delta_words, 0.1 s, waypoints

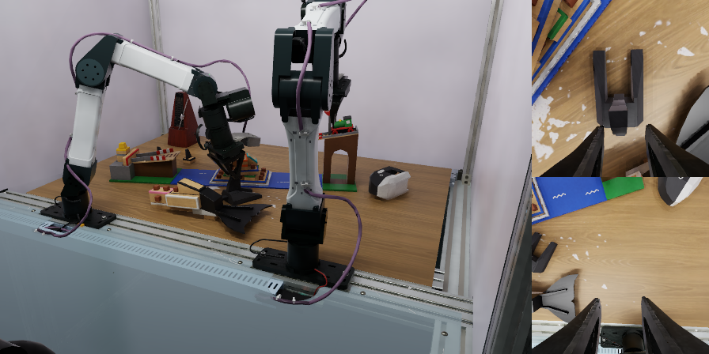R 138 248 999, 8 96 26, 93 2 -37, 31. L -91 418 1090, 23 96 16, 58 0 -82, 33. Camera 503, 0 37 93, 100 0 0

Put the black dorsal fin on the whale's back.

R right 1 up 1 near 1 tipaway 0 open 1 L right 1 down 23 away 5 tipleft 1 close 1
